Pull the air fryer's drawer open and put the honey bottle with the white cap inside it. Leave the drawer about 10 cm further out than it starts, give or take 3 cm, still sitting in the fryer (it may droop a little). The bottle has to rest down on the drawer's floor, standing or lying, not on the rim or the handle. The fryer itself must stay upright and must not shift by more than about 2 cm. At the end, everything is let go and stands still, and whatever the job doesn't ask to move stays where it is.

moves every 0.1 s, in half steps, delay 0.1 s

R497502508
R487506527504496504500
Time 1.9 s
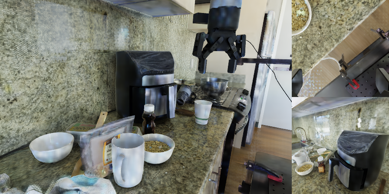C514 R546511373500600500597500526085

R474512555509494509500
R458522590515488514500
R446530625520484518500
R438538656526480523500
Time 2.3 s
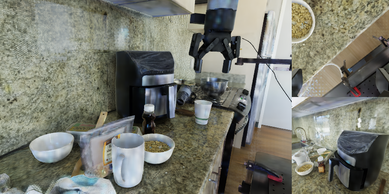C514 R544511379496600503596503528085

R435544682532476524500
R439548700537474524500
R446550709542472523500
R456550710544472521500
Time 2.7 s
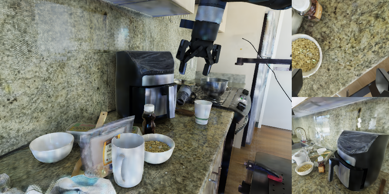C514 R536515400486598515592508537085

R469548704546472519500
R481544689547472515500
R491540670545474511500
R498536645539478508500
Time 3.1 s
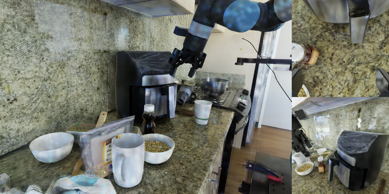C514 R531520425475592531587507549085

R503530615534482506500
R505524583524488503500
R504518551516492502500
R505514529508496501500
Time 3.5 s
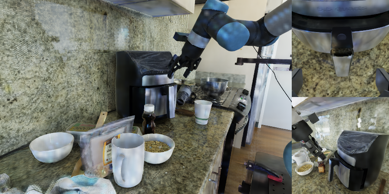C514 R531523440469585542582502557085

R503512512
R504510504
R502508500
R502508498
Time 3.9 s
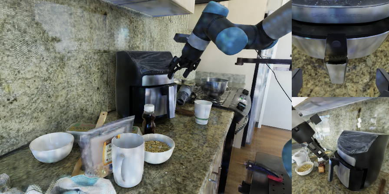C514 R531524443468584545582500558085

R502508498
R500506498
hold
hold
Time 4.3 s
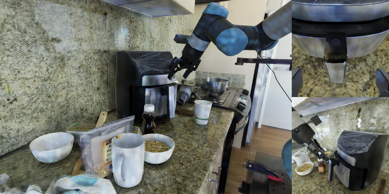C514 R531525443468584544582500558085

hold
hold
hold
R496508504498500498487
R489518509498500498487
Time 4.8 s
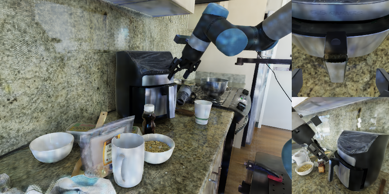C514 R531525443468584544582500558085

R485528512496500496487
R482534516496500496490
R480534518494500495500
R480536518496500498488
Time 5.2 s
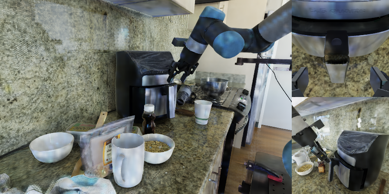C514 R530528444470585543582500558072

R482536520496502498488
R482538520498502498488
R481538522
R481538522
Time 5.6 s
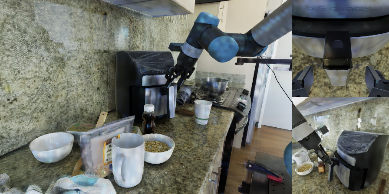C514 R528534446471586541582500557060

R481538522
R484532520
R486528517
R488524515
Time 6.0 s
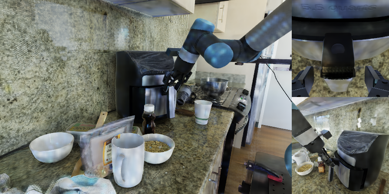C514 R526539448471587541582500557060

R491516511500500500460
R493508507500500500460
R495502506500500500460
R498498504
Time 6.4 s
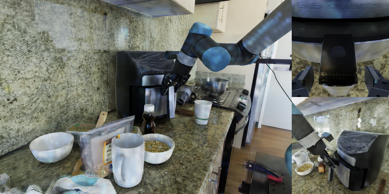C514 R525541449471587541582500557053

R498498504500500500460
R498498502500500500465
R498498502500500500465
R498498502500500500465
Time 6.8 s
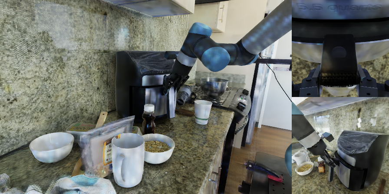C514 R525541450471587541582500557035

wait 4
R507498493
R512498483
R519498474
R526498467
R528498463
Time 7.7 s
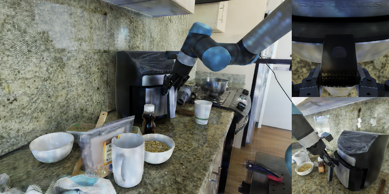C514 R525541448472587540582500557035

R531498459
R526498465
R526498465
R528498465
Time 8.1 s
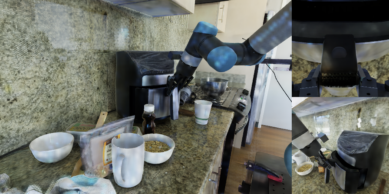C514 R529541443472587540582500557035

R528498463
R531498461
R526498465
R528498465
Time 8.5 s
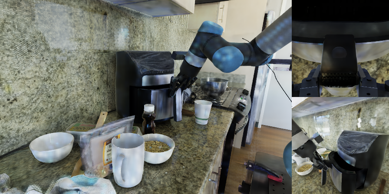C514 R531541440472587540582500557035

R528498463
R529498461
R531498459
R526498465
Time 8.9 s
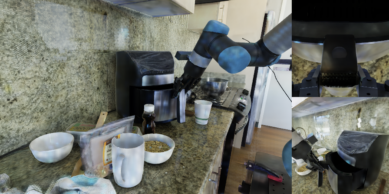C514 R534541435472587540582500557035

R524498468
R521498472
R517498478500500500529
R514500483500500500529
